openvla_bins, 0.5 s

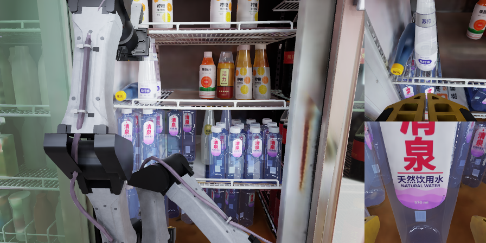R -86 366 873, 21 -6 98, 98 4 -20, 86. L -119 -162 628, 3 12 99, 100 1 -4, 0. Camera 651, 0 -97 -22

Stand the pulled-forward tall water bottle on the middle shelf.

130 126 139 128 128 128 233 128 128 128 128 128 128 0
